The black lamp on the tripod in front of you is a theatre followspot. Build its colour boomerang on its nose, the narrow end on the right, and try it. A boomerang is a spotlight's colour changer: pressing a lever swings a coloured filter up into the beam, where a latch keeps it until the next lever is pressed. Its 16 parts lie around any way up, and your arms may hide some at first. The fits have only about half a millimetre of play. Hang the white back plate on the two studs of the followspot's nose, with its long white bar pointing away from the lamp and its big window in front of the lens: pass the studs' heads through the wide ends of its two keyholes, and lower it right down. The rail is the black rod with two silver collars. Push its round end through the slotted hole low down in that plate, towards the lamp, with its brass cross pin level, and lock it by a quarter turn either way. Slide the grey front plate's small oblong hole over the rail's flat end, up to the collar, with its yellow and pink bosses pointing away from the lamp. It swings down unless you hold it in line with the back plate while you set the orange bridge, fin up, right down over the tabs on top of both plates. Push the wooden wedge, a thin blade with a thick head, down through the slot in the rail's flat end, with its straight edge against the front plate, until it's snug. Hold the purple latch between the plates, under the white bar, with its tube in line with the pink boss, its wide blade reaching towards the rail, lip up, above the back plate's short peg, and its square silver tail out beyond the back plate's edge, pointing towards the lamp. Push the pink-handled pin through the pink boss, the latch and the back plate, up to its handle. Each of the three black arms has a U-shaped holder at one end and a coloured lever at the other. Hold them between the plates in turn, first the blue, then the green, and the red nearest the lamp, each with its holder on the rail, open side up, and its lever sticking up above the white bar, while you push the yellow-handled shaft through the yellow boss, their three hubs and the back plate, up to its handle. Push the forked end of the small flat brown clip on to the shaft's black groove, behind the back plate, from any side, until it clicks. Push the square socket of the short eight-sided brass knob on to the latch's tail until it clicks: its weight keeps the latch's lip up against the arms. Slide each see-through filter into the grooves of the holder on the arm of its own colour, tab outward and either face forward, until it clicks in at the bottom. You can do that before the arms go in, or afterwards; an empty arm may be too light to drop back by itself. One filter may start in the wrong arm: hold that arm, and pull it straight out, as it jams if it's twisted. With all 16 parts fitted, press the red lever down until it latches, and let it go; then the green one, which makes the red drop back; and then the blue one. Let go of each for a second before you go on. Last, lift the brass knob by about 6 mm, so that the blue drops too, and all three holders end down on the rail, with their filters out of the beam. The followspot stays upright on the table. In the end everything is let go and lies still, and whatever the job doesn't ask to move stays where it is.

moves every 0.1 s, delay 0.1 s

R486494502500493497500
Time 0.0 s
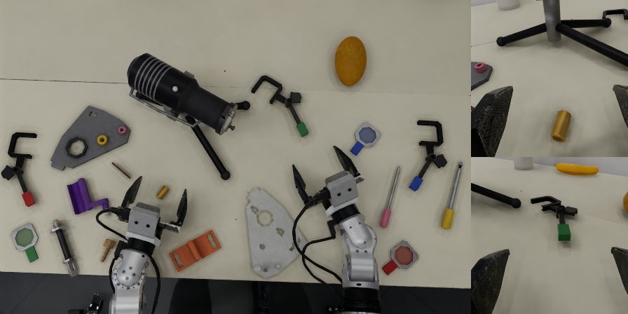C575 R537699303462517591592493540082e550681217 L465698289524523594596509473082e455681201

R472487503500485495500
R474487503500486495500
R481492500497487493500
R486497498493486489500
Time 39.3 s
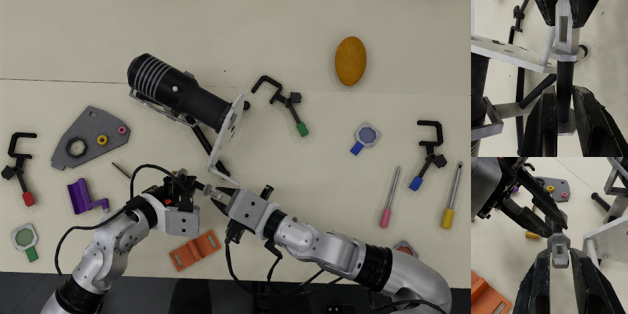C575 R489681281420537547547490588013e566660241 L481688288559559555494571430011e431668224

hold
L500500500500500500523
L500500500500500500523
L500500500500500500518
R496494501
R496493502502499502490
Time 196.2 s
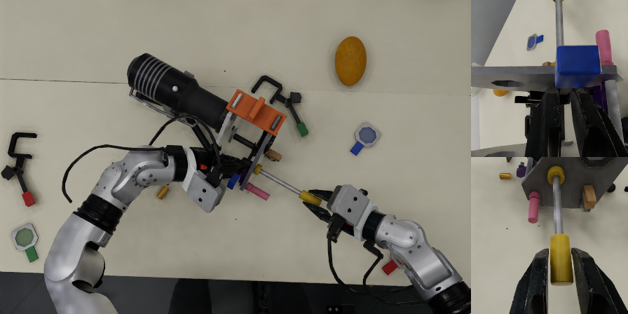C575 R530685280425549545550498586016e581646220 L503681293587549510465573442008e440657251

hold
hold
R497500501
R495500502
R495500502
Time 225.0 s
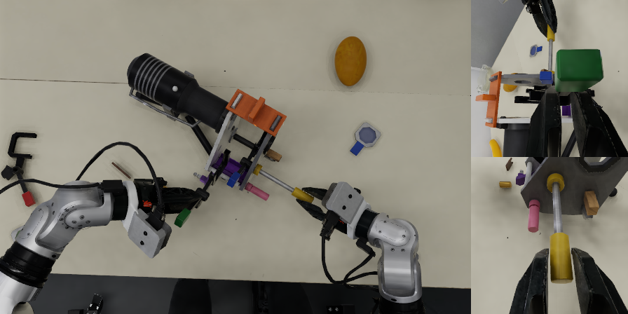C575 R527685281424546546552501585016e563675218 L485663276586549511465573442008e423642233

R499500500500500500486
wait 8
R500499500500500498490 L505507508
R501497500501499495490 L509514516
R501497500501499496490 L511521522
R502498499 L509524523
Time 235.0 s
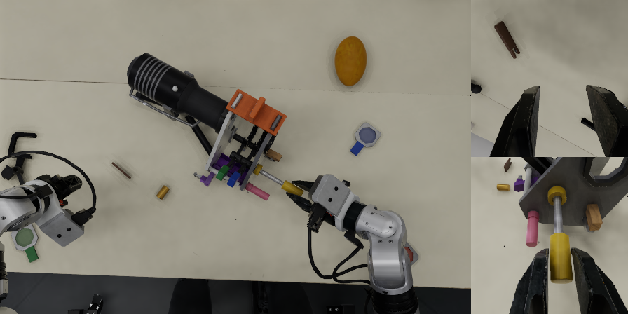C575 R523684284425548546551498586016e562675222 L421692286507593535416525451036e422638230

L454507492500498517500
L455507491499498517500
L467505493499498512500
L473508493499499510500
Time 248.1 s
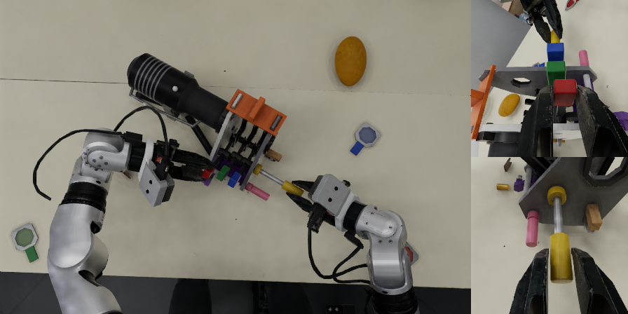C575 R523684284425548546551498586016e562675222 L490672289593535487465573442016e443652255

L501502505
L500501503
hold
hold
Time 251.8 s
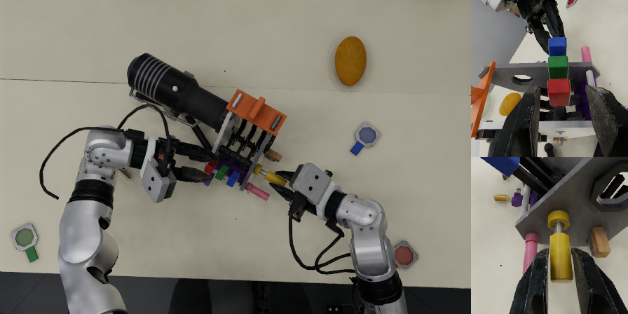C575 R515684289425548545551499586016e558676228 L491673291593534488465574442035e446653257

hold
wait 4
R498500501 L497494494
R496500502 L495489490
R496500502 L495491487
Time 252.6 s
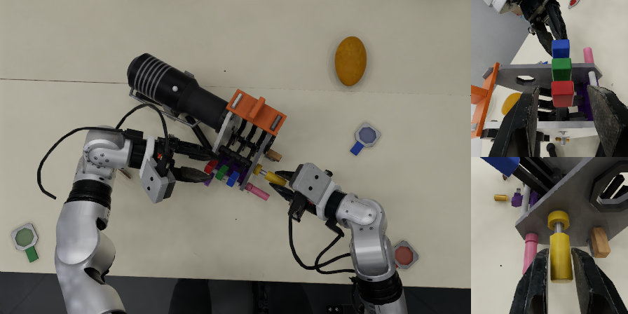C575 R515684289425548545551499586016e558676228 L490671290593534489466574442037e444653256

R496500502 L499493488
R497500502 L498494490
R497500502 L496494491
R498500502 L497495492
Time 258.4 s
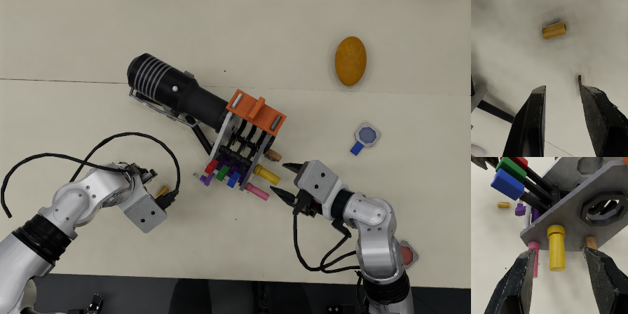C575 R516677288425548546552498586038e559673231 L456689288506597522420517442026e427635242

L482513507503493515500
L484513506503493514500
L485512505504493513500
L488511505505492513500
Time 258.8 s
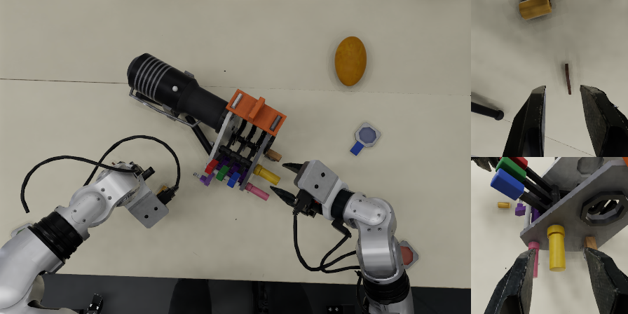C575 R516677288425548546552498586038e559673231 L450695291487596525424506435026e428638245

L489510505505493512500
L492506504504494509500
L494505503504495508500
L498506503505494507500
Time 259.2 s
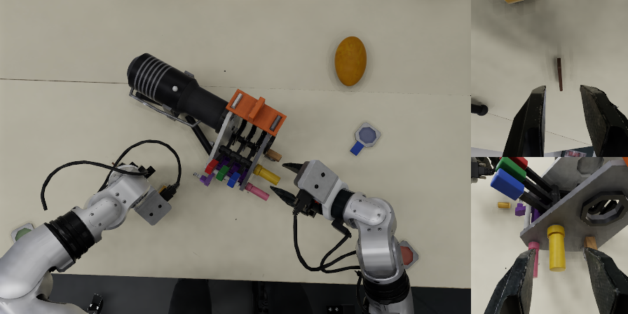C575 R516677288425548546552498586038e559673231 L447698292475593528428502430026e430641246

L499508504506494508500
L499507504506493508500
L499505504505494506500
L498502503503496504500
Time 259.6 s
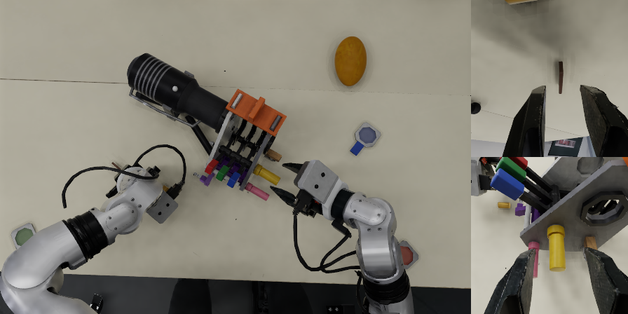C575 R516677288425548546552498586038e559673231 L447700293465588531434500425026e432644249

L498501502502498502500
L499500501
Le501496502
hold
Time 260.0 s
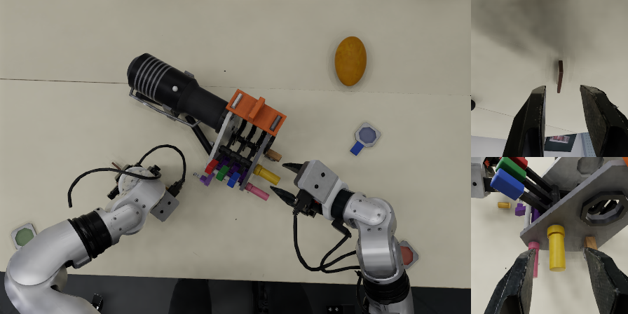C575 R516677288425548546552498586038e559673231 L446701293462587531436500423026e433645249

hold
hold
hold
hold
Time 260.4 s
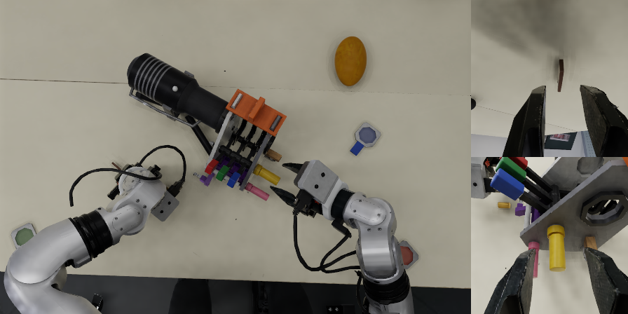C575 R516677288425548546552498586038e559673231 L446701294462587532436500423026e433644250

L499506501
L498510502
L497513502
L496511501
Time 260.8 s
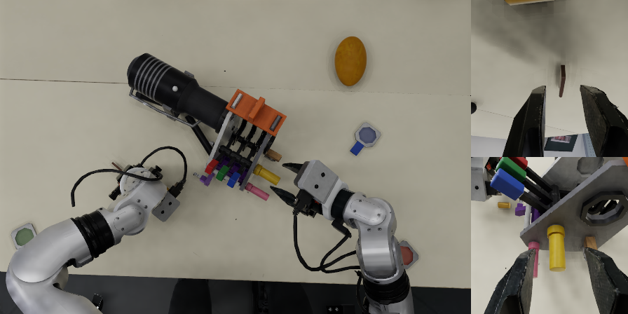C575 R516677288425548546552498586038e559673231 L446703294462587532436501423026e433645250

L497508501
L497507502
L498507502
L497508502
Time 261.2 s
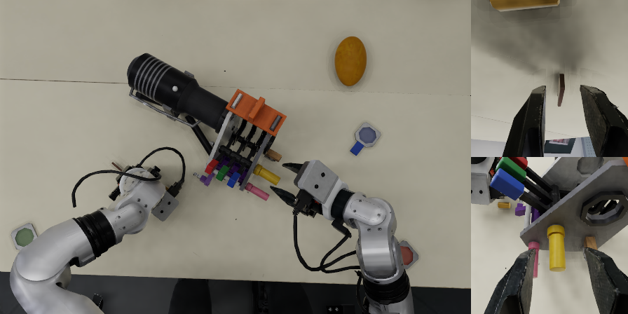C575 R516677288425548546552498586038e559673231 L445706294462587532437501423026e434647250

L497508502
L498505501
L498502501
L499501501500501501474
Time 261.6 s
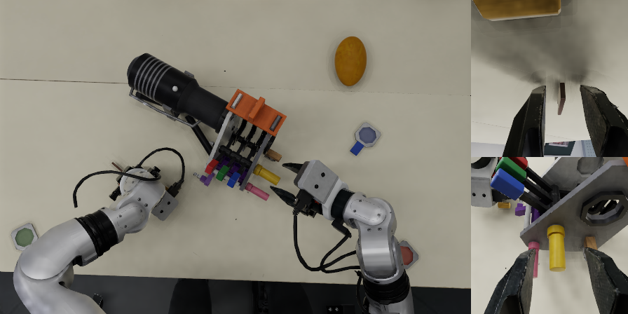C575 R516677288425548546552498586038e559673231 L445708294462587531437501422026e434648250

L499500501500501501474
L499500501500501501486
hold
hold
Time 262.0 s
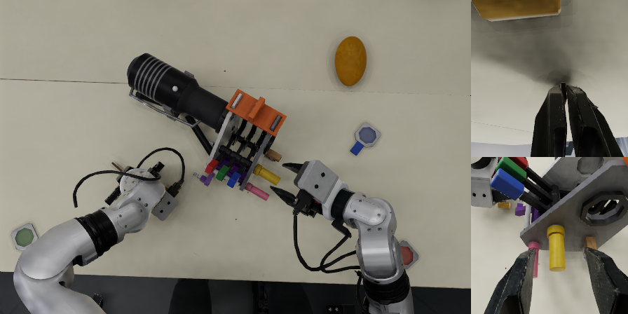C575 R516677288425548546552498586038e559673231 L445708295462587532436500423003e434648250

hold
hold
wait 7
L500491500
L500481500
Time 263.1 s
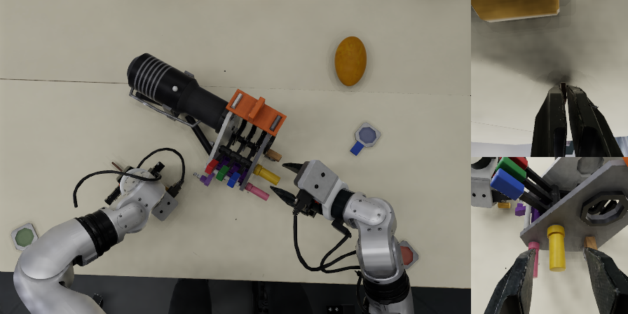C575 R516677288425548546552498586038e559673231 L445708295462587532436500423003e434648250

L500479500500499493497
L501484500500498484497
L501490500501496478497
L503492500503495476497
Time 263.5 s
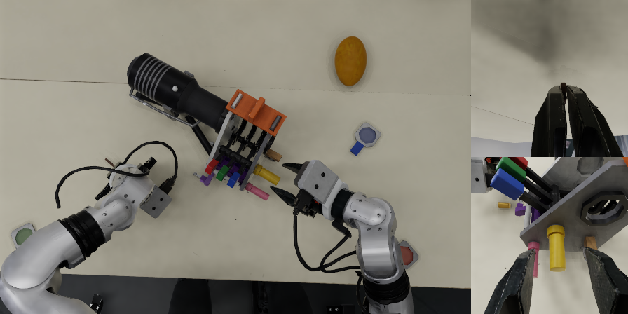C575 R516677288425548546552498586038e559673231 L443702295469589532437506423003e431643248

L505494500504495476497
L506493502505494476497
L509491504506495476497
L509490505507494477497
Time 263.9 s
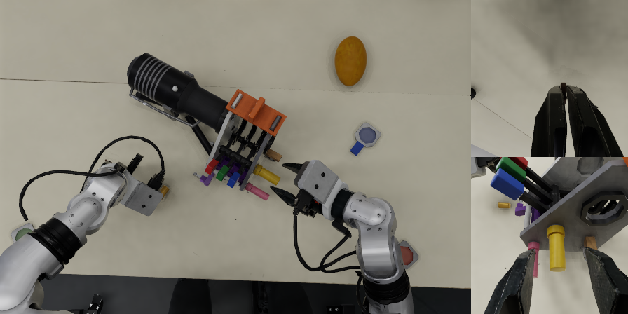C575 R516677288425548546552498586038e559673231 L444700295492594535445525420003e427640242

L510488505508494477497
L511487506509493477497
L512484507509493477497
L512483507510493477497
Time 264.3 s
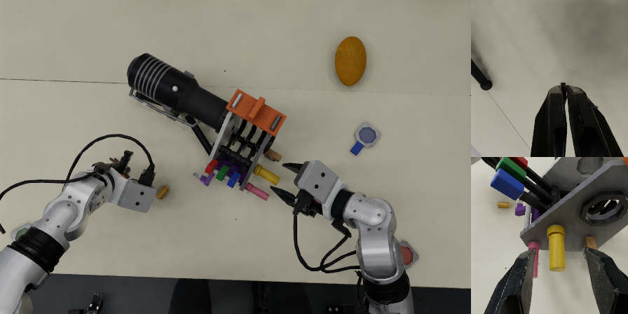C575 R516677288425548546552498586038e559673231 L447697296513590542459544420003e424638238

L512482508510493478497
L512481508510493478497
L513480509510493478497
L511480508510492478497
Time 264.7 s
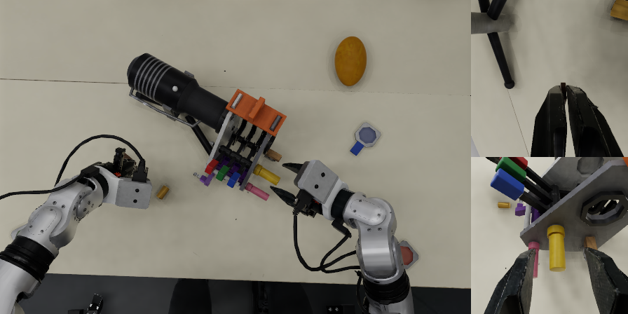C575 R516677288425548546552498586038e559673231 L451693298530581551475558422003e423637235

L510479509510492478497
L510478509510492478497
L510478508510492478497
L509479507509491478497
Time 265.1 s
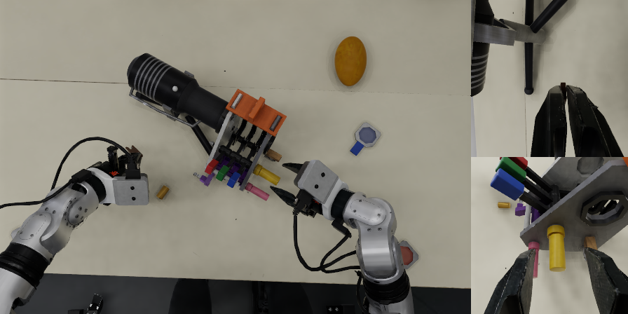C575 R516677288425548546552498586038e559673231 L456686301545564562500570429003e422637232

L509480507508491478497
L509480506508491478497
L510481505508491477497
L511483504507491477497
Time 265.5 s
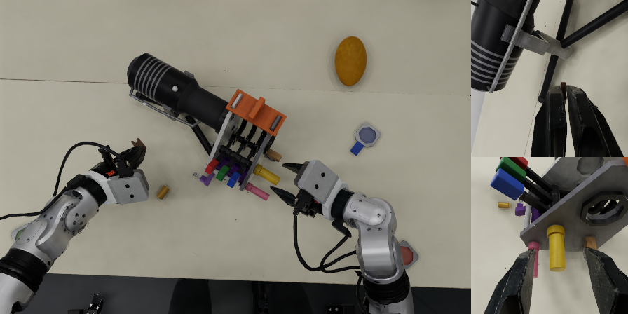C575 R516677288425548546552498586038e559673231 L458681302552546572524573436003e422638231

L512484503506491477497
L511485502505492477497
L512488500504493476497
L513489499503493476497
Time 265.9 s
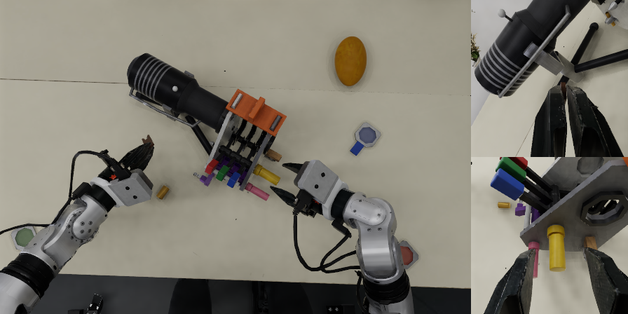C575 R516677288425548546552498586038e559673231 L463677303555528579548567443003e422641231

L515490498502493476497
L515490497502494476497
L517492495501495475497
L518493494501496475497
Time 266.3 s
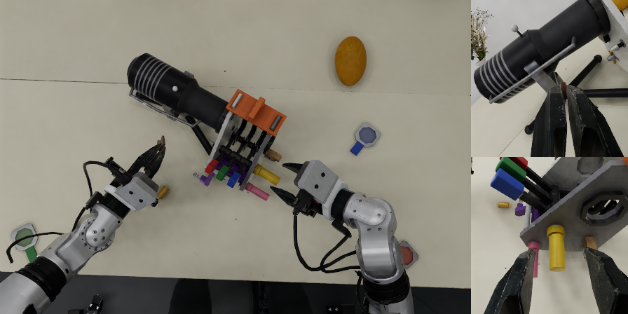C575 R516677288425548546552498586038e559673231 L468675302554512583568552448003e423646231

L521492492500497475497
L523492491500498476497
L515493494499499484497
L513494494499500486497
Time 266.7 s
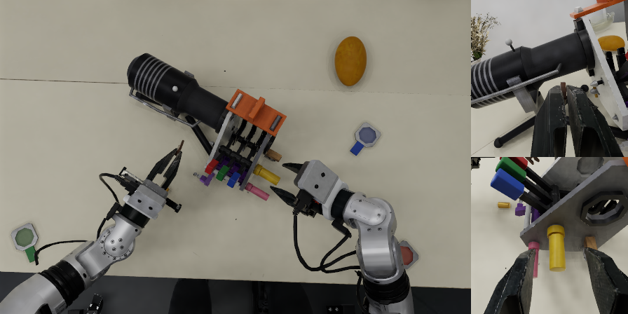C575 R516677288425548546552498586038e559673231 L476673299553497584581531450003e424653231

L512495494499501487497
L514496493499501486497
L511497494499501489497
L509497495499500490497
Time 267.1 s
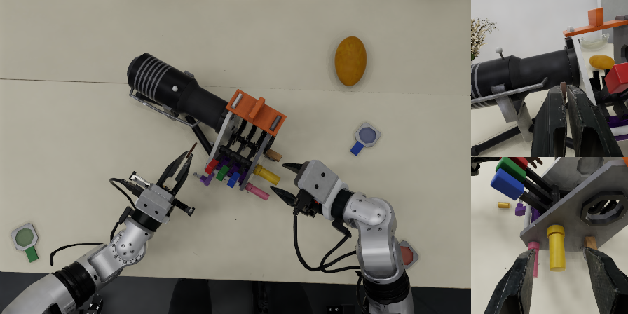C575 R516677288425548546552498586038e559673231 L480671297553490584584519449003e426657231

L509497496499500490497
L509498496499500490497
L508498496499500490497
L507499497499500491497
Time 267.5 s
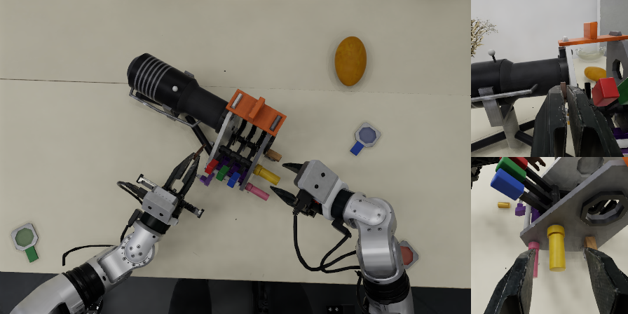C575 R516677288425548546552498586038e559673231 L483670296552484584586510449003e428660231

L506499497499501493497
L503500498499501496497
L501501498
L501502498
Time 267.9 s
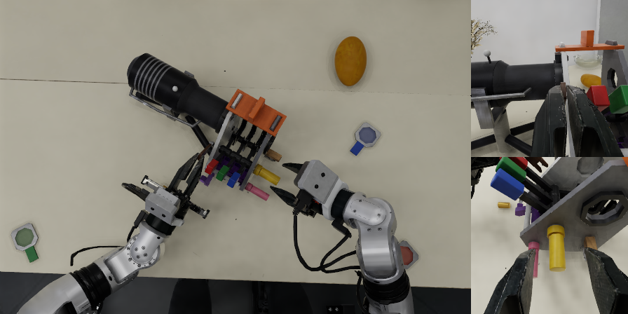C575 R516677288425548546552498586038e559673231 L485669296551481584586504449003e429662231

L501501498
L501501498
L501501498
hold
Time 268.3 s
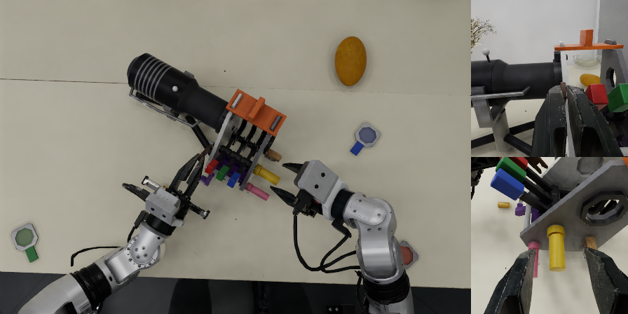C575 R516677288425548546552498586038e559673231 L485669296551481584586504449003e429662231

hold
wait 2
L501502501
L502505503
L502506504
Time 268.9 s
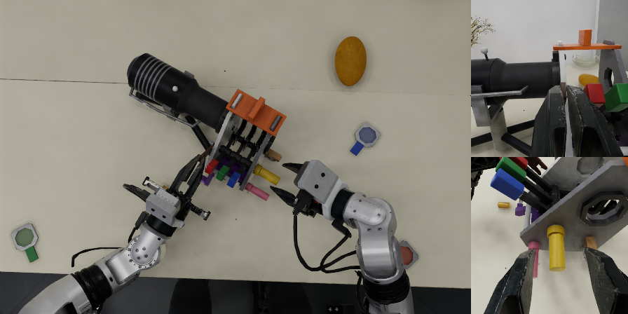C575 R516677288425548546552498586038e559673231 L485670296551481584586502448003e429663231

L502507505500499501497
L502505505
L502506505
L502503504
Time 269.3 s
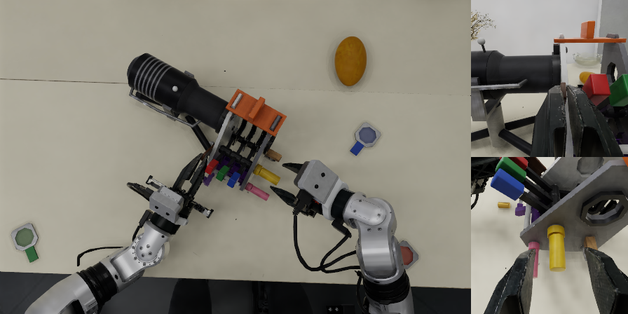C575 R516677288425548546552498586038e559673231 L486672297550482585586501449003e431665232

L501501502
hold
hold
hold
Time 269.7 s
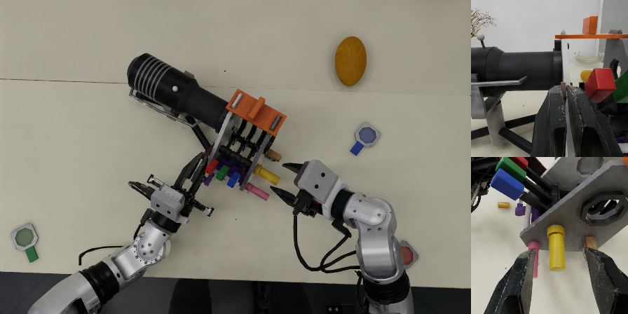C575 R516677288425548546552498586038e559673231 L486673298550482585586501450003e431665232

hold
hold
hold
hold
hold
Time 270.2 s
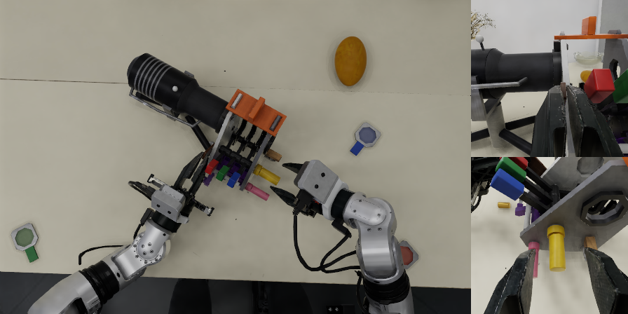C575 R516677288425548546552498586038e559673231 L486673298550482585586502449003e432665232

L502502502
L503505504
L503507505
L502507505
L501505504
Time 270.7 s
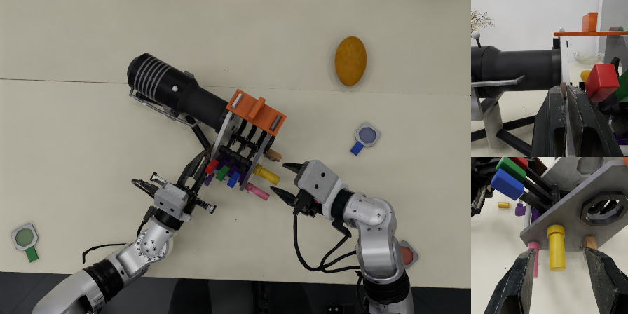C575 R516677288425548546552498586038e559673231 L487674299550482585586502449003e433667233

L502506504
L502507505
L502506504
L500503502
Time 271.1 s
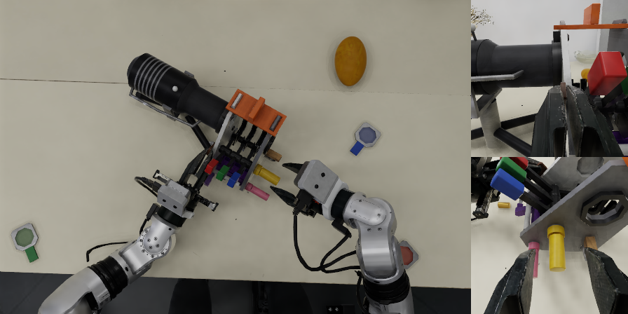C575 R516677288425548546552498586038e559673231 L488676300550481585586502449003e435668234

L500503501
L500502501
L501503501
L500503501
L500502501
L500502501
L500502501
L500502501
L500502501
L500502501
L500502501
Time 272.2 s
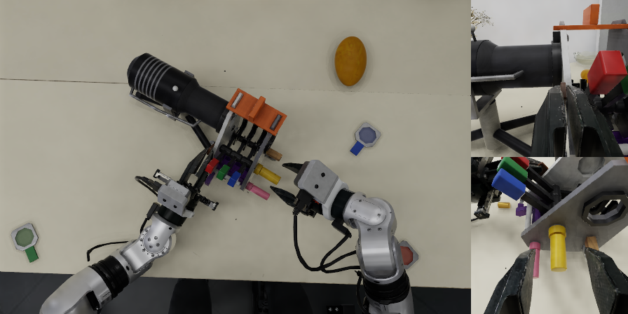C575 R516677288425548546552498586038e559673231 L488676300550481584586502449003e435668234

L500502501
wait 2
L500501500
L500500500
L500500500500500500514
L500500500500500500510
L500499500501500499507
L499497500
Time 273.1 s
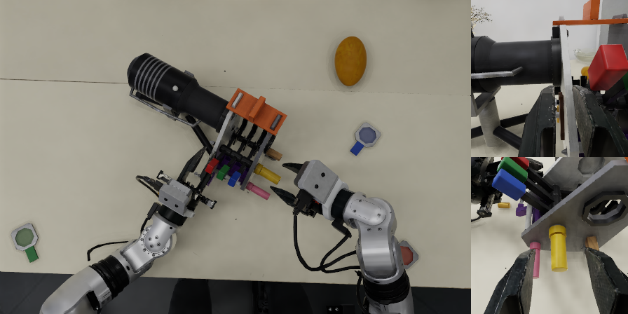C575 R516677288425548546552498586038e559673231 L488677301550483585586503449013e435668234

L499497500
L499496499
L499498500
hold
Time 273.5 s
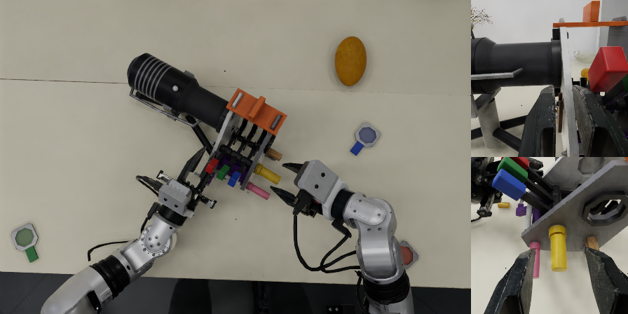C575 R516677288425548546552498586038e559673231 L488677301550481584586503449013e435669234

L496506493
L493513487
L491518483
L491518483
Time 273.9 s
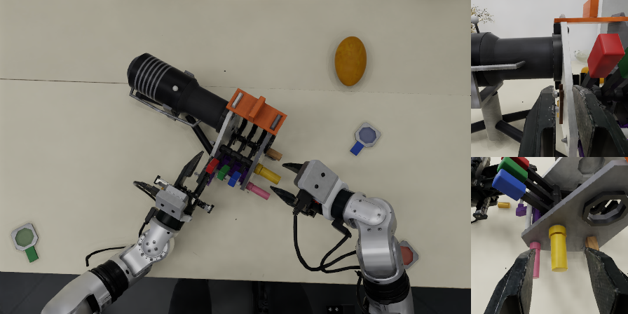C575 R516677288425548546552498586038e559673231 L486679298550481585586502450013e435669232

L491518482
L491519481
L484505493500500504500
L477491505500498508500
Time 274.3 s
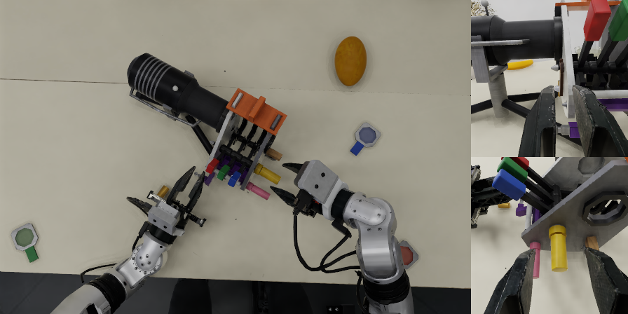C575 R516677288425548546552498586038e559673231 L482684293550480584586503450013e434670228

L478487511500498508500
L480485518496497508522
L480485524492497510522
L480486524491497510514
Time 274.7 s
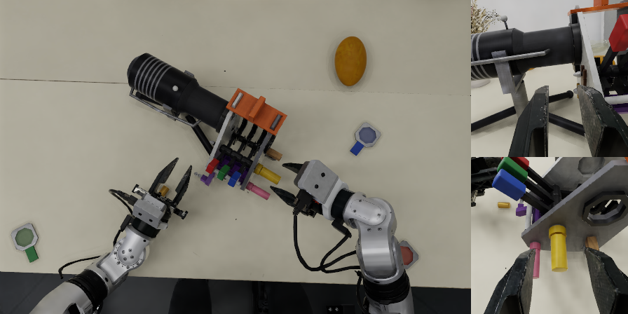C575 R516677288425548546552498586038e559673231 L477680296551484584586512450021e430665228

L484496522486496508500
L485504522482495508500
L485511520478494509500
L486517516477494508500
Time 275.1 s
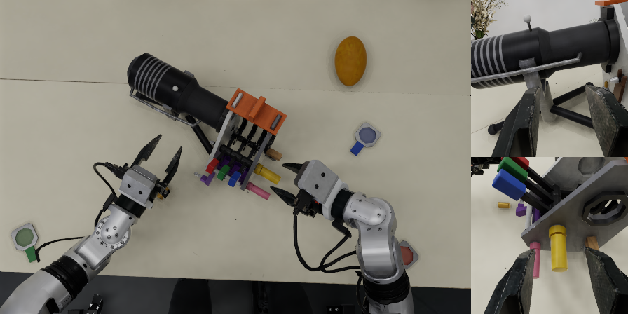C575 R516677288425548546552498586038e559673231 L471676305549504587586518451035e425654232

L487522509476494507500
L488524506475495506500
L489526501475495506500
L490527497475495505500
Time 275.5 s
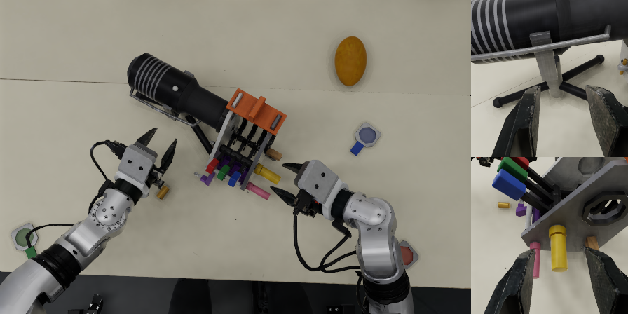C575 R516677288425548546552498586038e559673231 L468682309543530585587514452035e425648235

L491528492475496505500
L492526490475496505500
L493525487475497506500
L493524484475497506500
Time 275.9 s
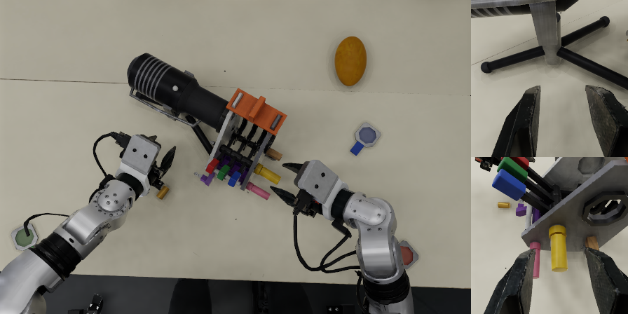C575 R516677288425548546552498586038e559673231 L466690307537555575587507452035e425646239

L495523481475498506500
L497521478476499506500
L497518476476500507500
L497516475477501508500
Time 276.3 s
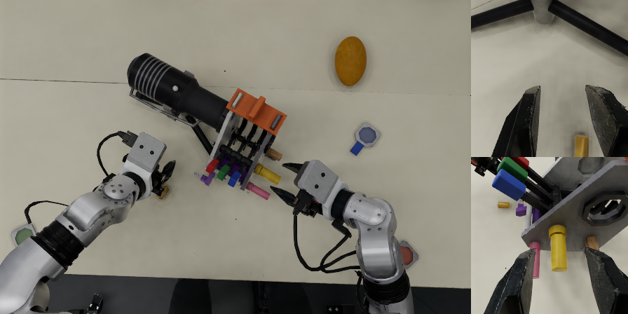C575 R516677288425548546552498586038e559673231 L465696301531576558587502451035e427644242

L497510482484500506500
L496508483486501506500
L497505484487501505500
L498504484486502506500
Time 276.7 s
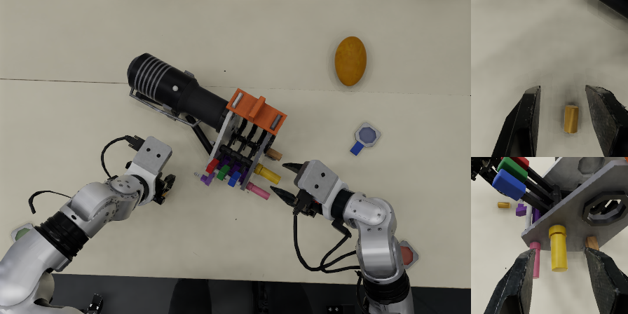C575 R516677288425548546552498586038e559673231 L465700295525587542586500449035e429643245

L497503488490501504500
L497503490492501504500
L497501491493501503500
L497500491492501504500
